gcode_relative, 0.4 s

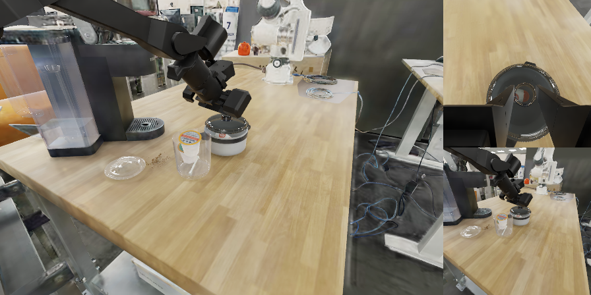R 644 -32 111, 67 -2 -74, -3 -100 0, 27. Camera 211 -382 325, 66 56 -51, 65 -76 1

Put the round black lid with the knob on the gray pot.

G91 G1 X2.0 Y2.5 Z-6.1 A0.0 B0.0 C0.0 S15.3
